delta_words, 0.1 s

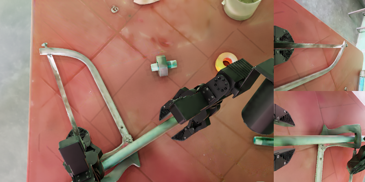R 81 911 144, -45 85 -29, -53 0 85, 51. L -153 928 122, -27 67 69, 93 0 37, 14. Camera 971, 0 97 25, 100 0 0

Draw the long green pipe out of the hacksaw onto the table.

R left 6 down 10 near 4 tipaway 0 close 40 L right 0 close 14
